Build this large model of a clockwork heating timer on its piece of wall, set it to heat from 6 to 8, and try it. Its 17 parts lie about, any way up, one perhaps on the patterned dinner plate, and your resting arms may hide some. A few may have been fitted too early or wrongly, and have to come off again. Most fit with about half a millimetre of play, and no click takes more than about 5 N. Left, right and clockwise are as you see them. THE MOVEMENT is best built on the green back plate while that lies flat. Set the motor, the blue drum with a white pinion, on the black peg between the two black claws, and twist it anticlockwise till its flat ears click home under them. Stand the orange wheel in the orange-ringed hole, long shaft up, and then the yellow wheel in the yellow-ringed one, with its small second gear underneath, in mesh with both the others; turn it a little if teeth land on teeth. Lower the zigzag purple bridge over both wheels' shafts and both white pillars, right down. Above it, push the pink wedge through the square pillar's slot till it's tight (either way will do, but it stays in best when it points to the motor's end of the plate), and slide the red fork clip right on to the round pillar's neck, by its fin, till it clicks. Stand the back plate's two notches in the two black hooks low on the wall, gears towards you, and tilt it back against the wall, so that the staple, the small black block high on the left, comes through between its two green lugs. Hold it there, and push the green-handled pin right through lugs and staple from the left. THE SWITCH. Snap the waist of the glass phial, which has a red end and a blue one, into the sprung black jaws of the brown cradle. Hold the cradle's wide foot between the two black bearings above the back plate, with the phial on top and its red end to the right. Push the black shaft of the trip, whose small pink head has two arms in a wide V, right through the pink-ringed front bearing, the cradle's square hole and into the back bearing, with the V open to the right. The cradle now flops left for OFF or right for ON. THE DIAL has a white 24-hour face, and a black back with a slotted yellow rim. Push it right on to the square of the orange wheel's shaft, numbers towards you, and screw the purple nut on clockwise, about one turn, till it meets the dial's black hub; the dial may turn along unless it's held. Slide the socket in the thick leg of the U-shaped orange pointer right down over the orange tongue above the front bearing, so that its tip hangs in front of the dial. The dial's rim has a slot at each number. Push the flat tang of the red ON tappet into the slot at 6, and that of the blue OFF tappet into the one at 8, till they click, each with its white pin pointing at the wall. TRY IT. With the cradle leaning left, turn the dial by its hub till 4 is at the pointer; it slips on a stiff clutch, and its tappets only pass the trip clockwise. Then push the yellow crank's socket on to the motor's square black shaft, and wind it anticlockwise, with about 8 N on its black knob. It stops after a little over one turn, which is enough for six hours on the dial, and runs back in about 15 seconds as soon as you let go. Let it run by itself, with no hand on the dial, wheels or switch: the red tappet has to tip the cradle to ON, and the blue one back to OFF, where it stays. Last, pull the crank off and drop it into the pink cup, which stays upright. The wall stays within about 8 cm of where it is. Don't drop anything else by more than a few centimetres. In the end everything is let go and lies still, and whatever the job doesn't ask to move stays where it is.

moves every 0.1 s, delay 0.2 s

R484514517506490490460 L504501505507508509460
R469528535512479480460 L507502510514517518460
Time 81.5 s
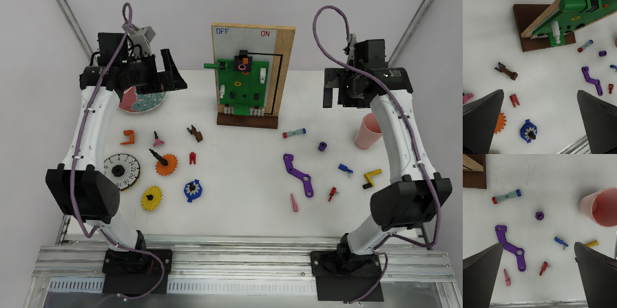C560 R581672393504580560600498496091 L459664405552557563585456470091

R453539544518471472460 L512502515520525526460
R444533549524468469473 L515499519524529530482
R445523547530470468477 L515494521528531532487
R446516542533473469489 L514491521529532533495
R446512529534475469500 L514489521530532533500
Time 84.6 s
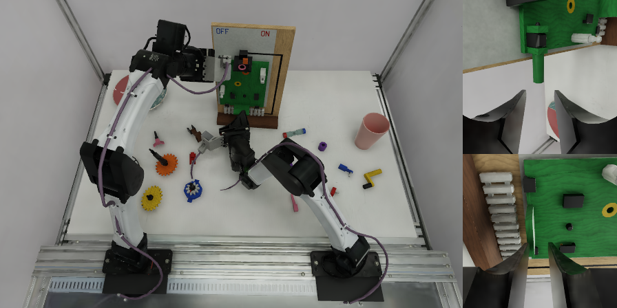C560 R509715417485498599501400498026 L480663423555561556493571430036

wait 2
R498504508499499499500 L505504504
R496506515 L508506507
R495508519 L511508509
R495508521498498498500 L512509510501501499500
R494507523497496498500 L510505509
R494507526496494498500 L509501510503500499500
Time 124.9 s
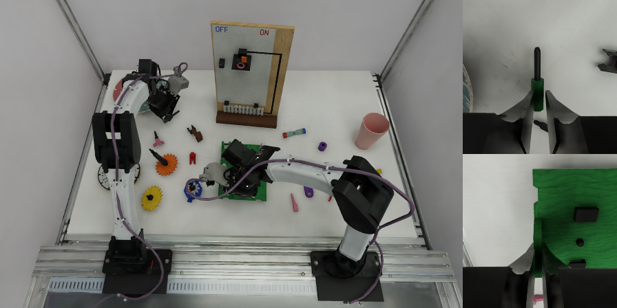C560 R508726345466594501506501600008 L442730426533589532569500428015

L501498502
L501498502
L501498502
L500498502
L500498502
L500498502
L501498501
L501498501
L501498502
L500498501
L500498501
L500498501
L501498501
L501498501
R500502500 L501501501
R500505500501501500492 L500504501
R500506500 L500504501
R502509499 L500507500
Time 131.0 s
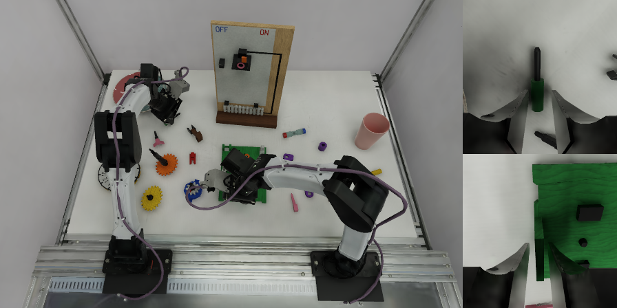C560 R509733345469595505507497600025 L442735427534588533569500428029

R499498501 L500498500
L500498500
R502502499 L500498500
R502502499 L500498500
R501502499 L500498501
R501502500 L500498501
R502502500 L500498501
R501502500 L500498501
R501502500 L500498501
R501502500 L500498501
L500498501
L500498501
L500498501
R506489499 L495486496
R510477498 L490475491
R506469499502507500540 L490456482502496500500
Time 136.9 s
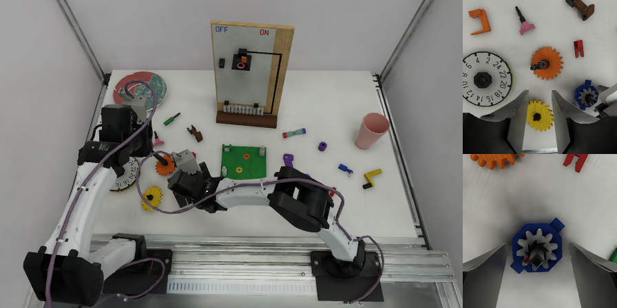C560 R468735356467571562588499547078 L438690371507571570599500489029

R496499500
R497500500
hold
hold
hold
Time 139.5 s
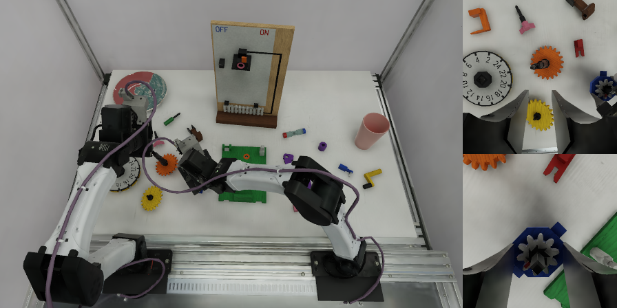C560 R478726363462578549578497563058 L438690370507572569599500489029

R559464472497440503490
R551473467499442508490
R535501468501451511490
R521524472501459512490
R512550473501468512490
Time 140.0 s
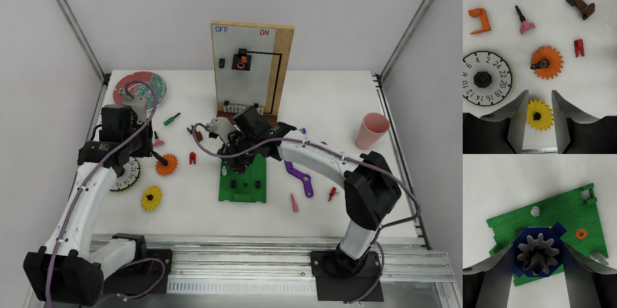C560 R504709367443579520533500595058 L438690370507572569599500489029

R506563476503474512490
R498543485504482512490
R491520493504488510490
R485496501504492510490
R485488501503494509490
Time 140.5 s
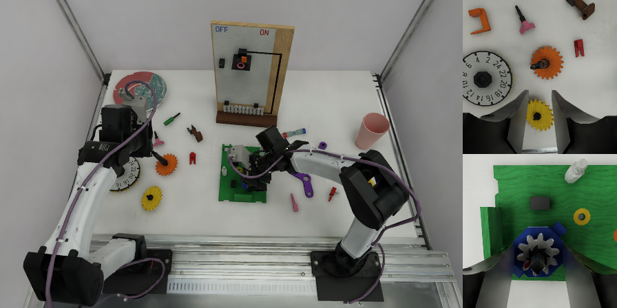C560 R513731358435576500503503600058 L438690370507572569599500489029

R490491497501495507490
R493493495499495505490
R494494495499496504490
R497496495499497503490
R498497497
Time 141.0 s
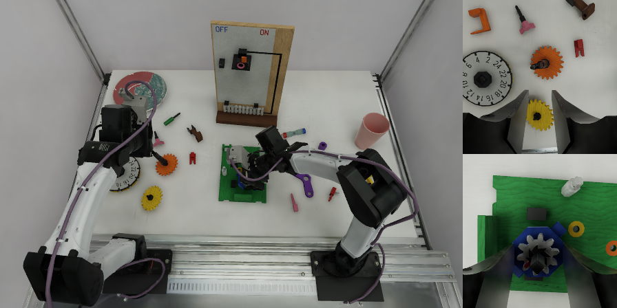C560 R510729359430572500499499600058 L438690370507572569599500489029

R500498498
R500498499
hold
hold
hold
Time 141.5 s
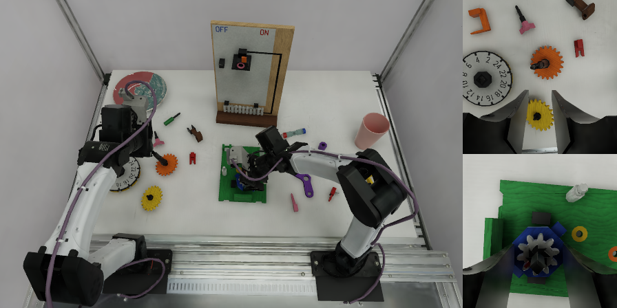C560 R509728358429570498497500600058 L438690370507572569599500489029

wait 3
R501501500
R502503501
R502505501500501498490
R502507501
R502510501
R502513501
R502515501
R503518500
R503520500
R503522500
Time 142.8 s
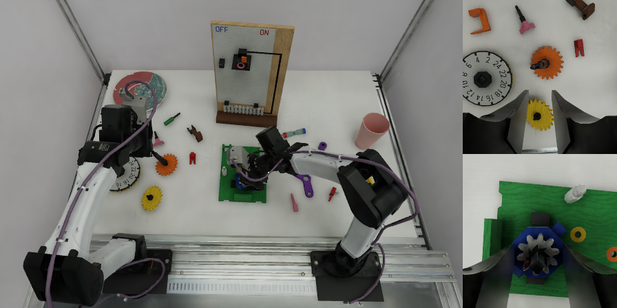C560 R509728358428570499497499600058 L438690370507572569599500489029

R503521500499501497490
R503520500498501497490
R503518499498501497490
R503516500498501497490
R503516499498501497490
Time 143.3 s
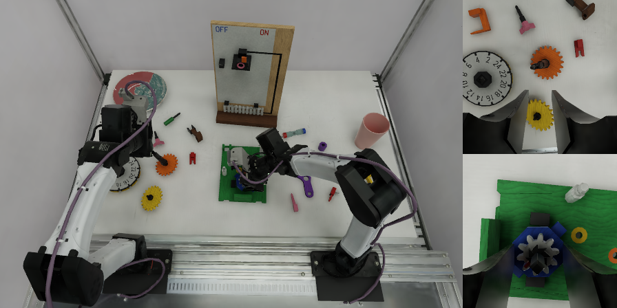C560 R509730359428569499497498600058 L438690370507572569599500489029

R503516499498501496490
R504515499498501497490
R503510499499501497490
R503509499
R503509499
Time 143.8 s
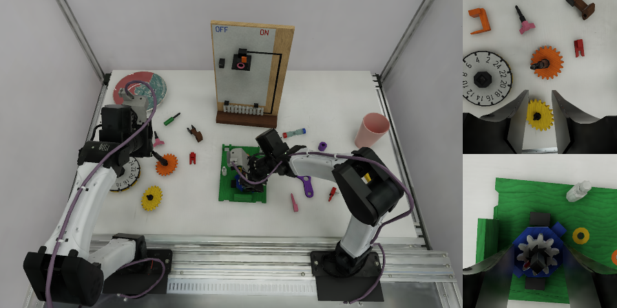C560 R509732359428570499497499600058 L438690370507572569599500489029

R503506500
R503503500
R503501500
R503498500
R503498500
R503499500
R503499499
R502498500
R501497500
R500497500
R500496501
R500496501
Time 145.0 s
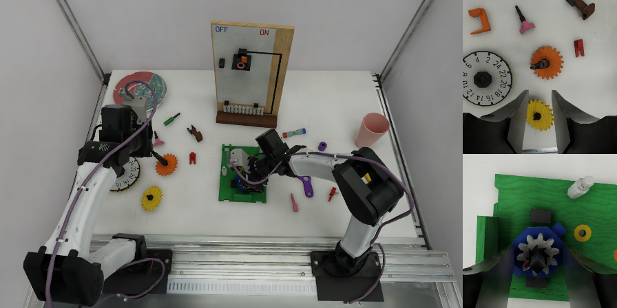C560 R510732358429571499497499600058 L438690370507572569599500489029

R500496501
R499497501
R499497501
R499497502
R499497502
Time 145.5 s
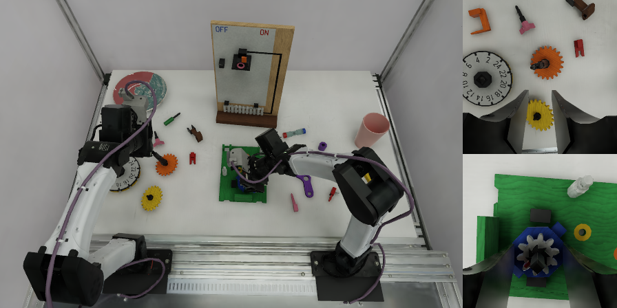C560 R510732358430572498498500600058 L438690370507572569599500489029

R499498501
R499498501
R499498501
R499498501
R499498501
R499498501
R499498501
R499498501
R499498501
R499498501
R499498501
R499498501
R499496500501499502490
R498494500
R498495499
R498496498
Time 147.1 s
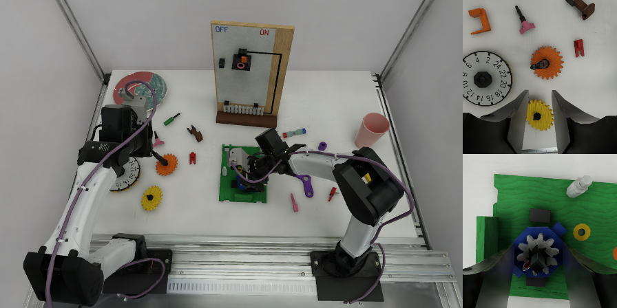C560 R510731359430572499498500600058 L438690370507572569599500489029

R499498499
R499498499
R499499499
R499498498
R499499498
R499499498
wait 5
R500502498
R500505499
R500508499
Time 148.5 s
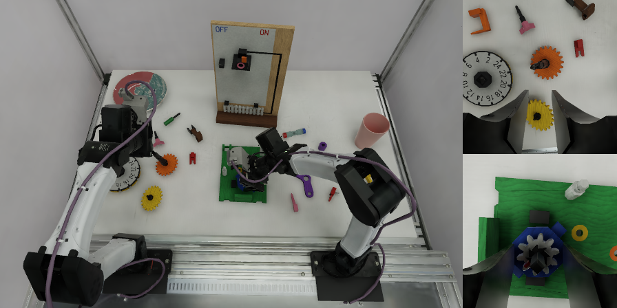C560 R510730359430571499498499600058 L438690370507572569599500489029

R501509498
R502513497
R503516496
R503516496
R503515496
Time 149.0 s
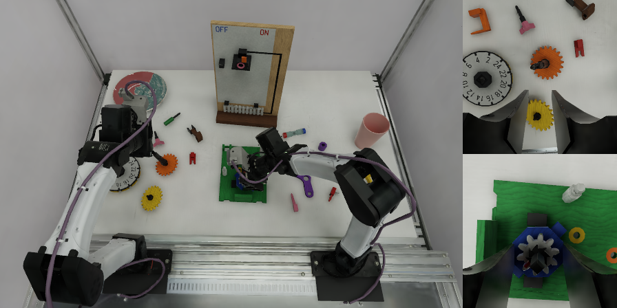C560 R509730359428570500497497600058 L438690370507572569599500489029

R503515496
R504515495497500498490
R504515495497500498490
R504514495497500498490
R502511496498500498490
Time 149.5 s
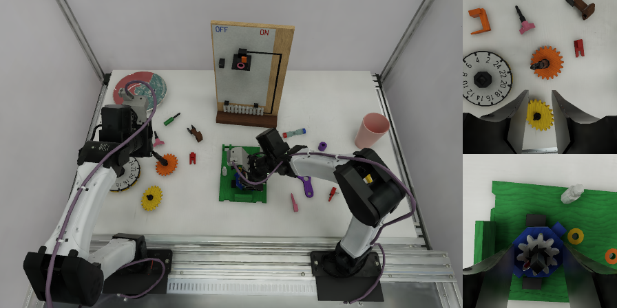C560 R509731359428569500497497600058 L438690370507572569599500489029

R503510497498500497490
R504510497498500497490
R504510498498501497490
R504505498498501497490
R504501498498501497490
R504501498498501497490
R504501498498500497490
R504501498498501497490
R504501498498501497490
R504501498498501497490
R504501498498501497490
R504501498498501497490
R504501498498501497490
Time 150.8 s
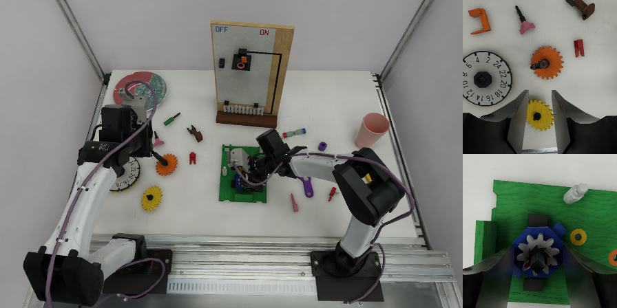C560 R509731359427569500497497600058 L438690370507572569599500489029

R504501499
R502500501
R500499502
R500499502
R500499502
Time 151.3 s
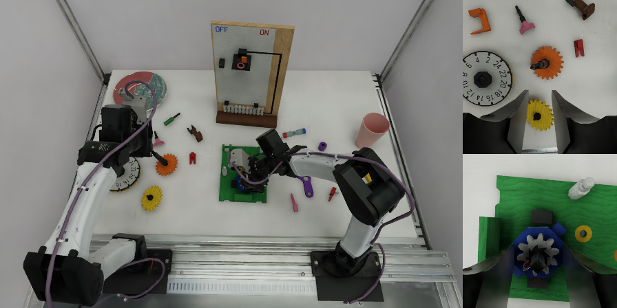C560 R510732358429571498497500600058 L438690370507572569599500489029

R500499502
R500499502
R499498502
R499498502
R499498502
R499498502
R499498501
R499498501
R499498501
R499498501
R499499501
R499499501
R499496501
R498494501
R498496501
R498499501
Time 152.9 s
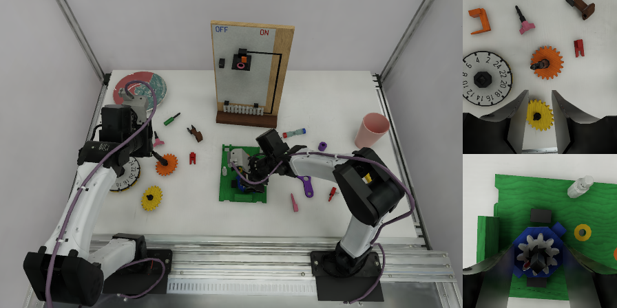C560 R510732358430571499498499600058 L438690370507572569599500489029

R498502501
R498504501
R498506501
R498509501
R498509501
R498509500
R499509499
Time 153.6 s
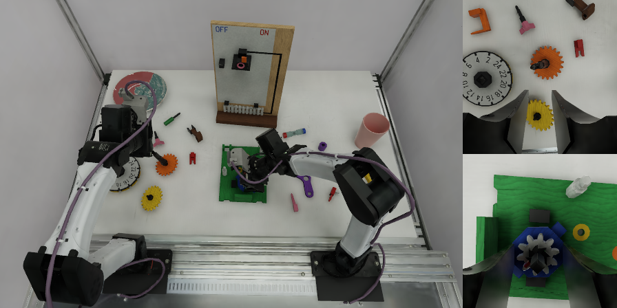C560 R510732359430571499498499600058 L438690370507572569599500489029

R500509499
R500509498
R499509499
R500508498
R500508499
R500507499
R500503500
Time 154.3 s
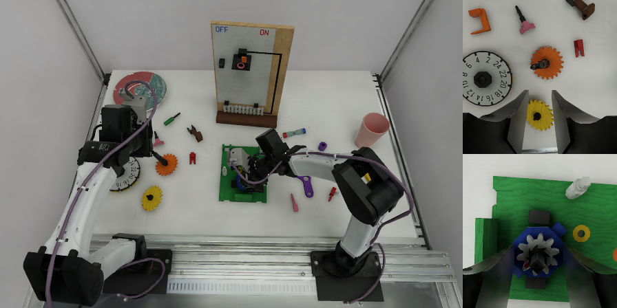C560 R510733359429571499499500600058 L438690370507572569599500489029

hold
R500500500500500500490
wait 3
R500500500500493500490
R500503499500486500490
R500505498500479500490
R500508495500475500490
R502510494501473500490
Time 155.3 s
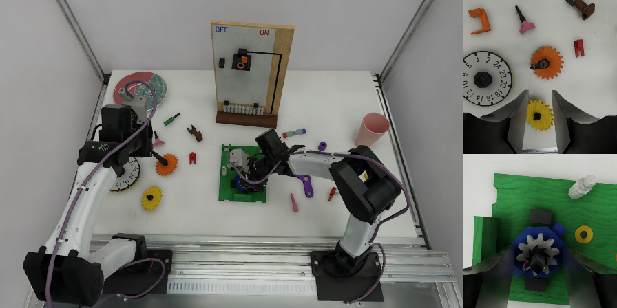C560 R509733359429570494492500600058 L438690370507572569599500489029

R503512492501472499490
R504515492501471498490
R506517491501470498490
R508518492502470498490
R509518491502470497490
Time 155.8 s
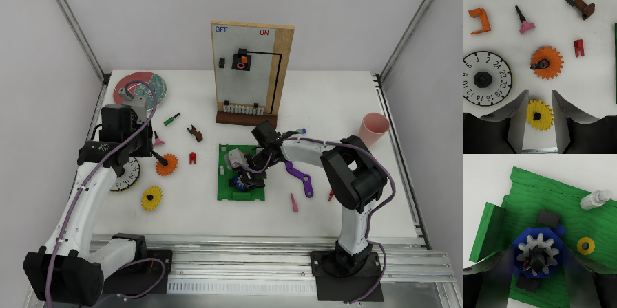C560 R508733359432568474465500594058 L438690370507572569599500489029

R510520490503470497490
R511520490503469497490
R511521490503469497490
R511521490503468497490
R511521491503475497490
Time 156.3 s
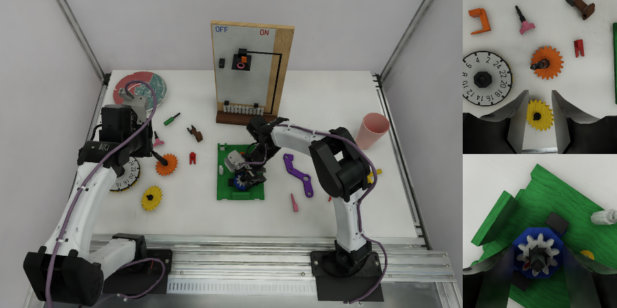C560 R508734359441568456440500580058 L438690370507572569599500489029

R510522491503481497490
R510522492503487497490
R509523492503489496490
R500500500500500500490
hold
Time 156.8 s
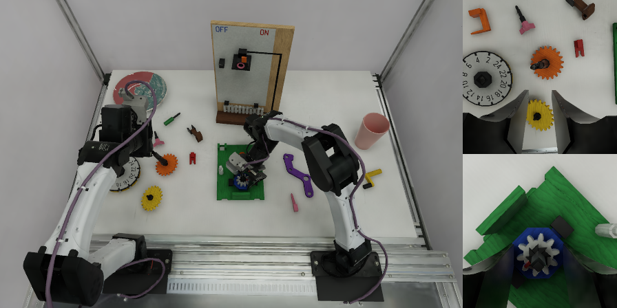C560 R508734358446567449430498571058 L438690370507572569599500489029

R500500500
hold
hold
hold
hold
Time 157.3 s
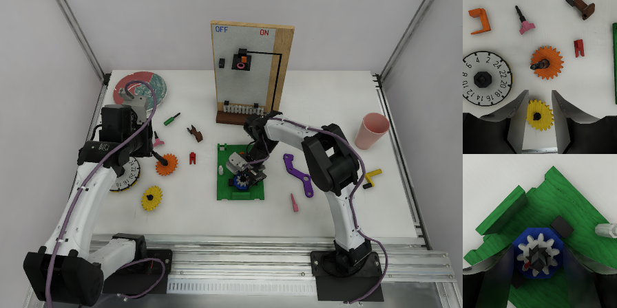C560 R508734358446567449430498571058 L438690370507572569599500489029

hold
R501500500501499500514
R501500500501499500512
R501501500500499500512
R503501497
R504501496
R504501496
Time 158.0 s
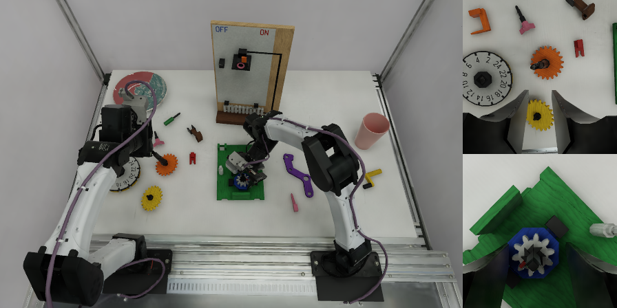C560 R507733359445567450430496571069 L438690370507572569599500489029

R504501496
R504501496
R504502496
R504501496
R504501496
R504501496
R504501496
R504501496
R504501496
R511493503 L505516495499487495507
R518484509 L510532491498475489506
R528476516500503495500 L513546486499465485505
R535468519499509493500 L512551483501458482500
R545463518500519488500 L505543493505459484500
R553458517501528483500 L500535503509461485500
R557452513502536481500 L494529517510471490500
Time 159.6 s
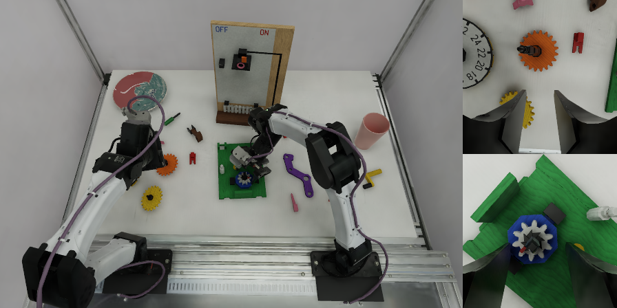C560 R514731366446570453433498574069 L444706364496575566597488519035

R557450510502541481500 L492527526508480494500
R555455506501544483500 L494518523506489497500
R555461505500547485500 L496509516505493498500
R555465501499550488500 L495502508505495499500
R555465500500552490500 L495501503503496500500
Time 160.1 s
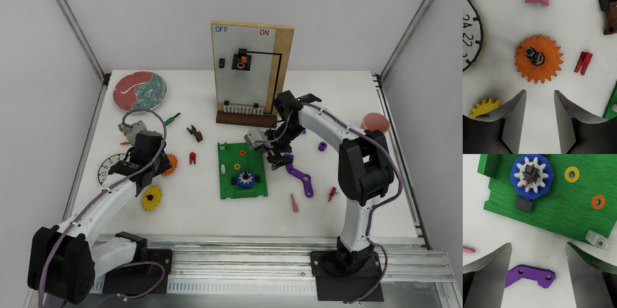C560 R534717373448584483472501596069 L444715369488572568590479539035

R552464499502553493500 L494504500502496501500
R551464498503554496500 L493505498500496501500
R549466496505555499500 L494505497500497501500
R548468495506556502500 L495502498
R546469493507557505500 L497501499
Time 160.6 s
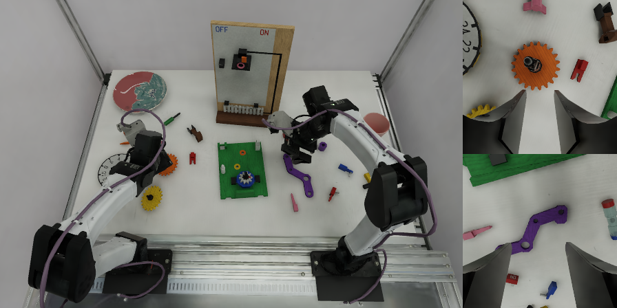C560 R554707374458589517531497595069 L443715370486571569589477541035

R544469493509557507500
R543470493511557510500
R542470493513557513500
R542471493515557516500
R541471493517557518500
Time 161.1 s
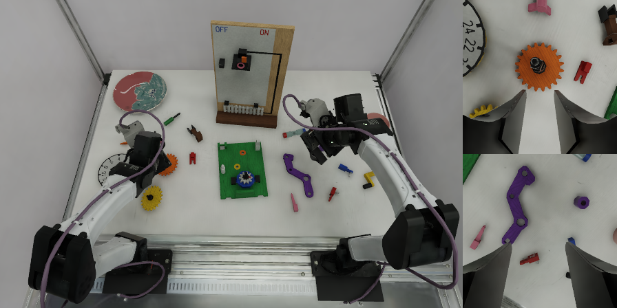C560 R569699371474584547579491561069 L442715370485570569588478542035

R528477496514541514500
R516484499509526510500
R506490502505513506500
R503496501502508504500
R503496500502506502500
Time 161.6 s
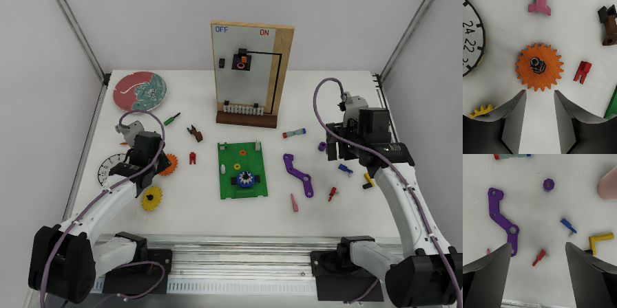C560 R580691368492573568599498513069 L442715370485570570588478542035

R503497500502504502500
R502497500502503501500
R502497500
R501496499
R501496499
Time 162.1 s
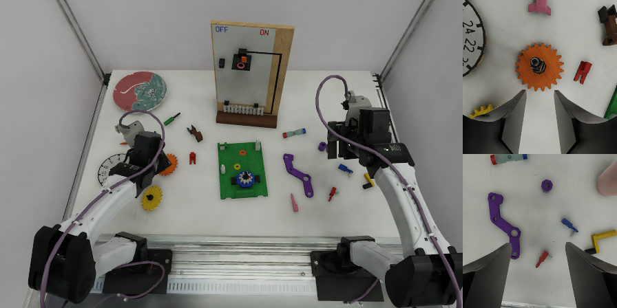C560 R580692369494573568600500508069 L442715370485570570588478542035

R500498499
hold
hold
hold
hold
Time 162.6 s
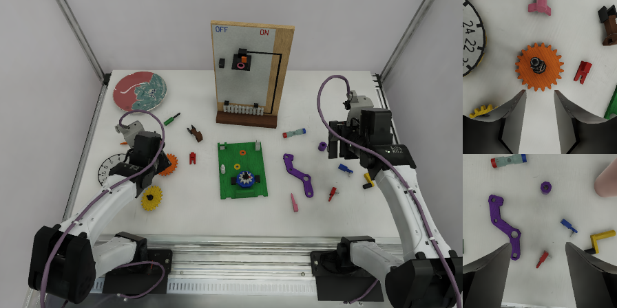C560 R580690368495571570600500508069 L442715370485570570588478542035

hold
L503505500498484500500
L505509501495468501500
L506508505500456505500
L507499509508451509500
L497492506511461509500
L488489502510473508500
L483489498507484506500
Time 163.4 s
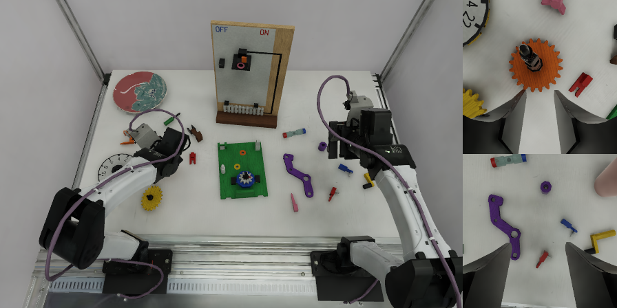C560 R580690368495572570600500508069 L449720373459571557567481571035

L486490498504491506500
L491491499502495505500
L493492499501496505500
L495493500500498504500
L497496500500499503500
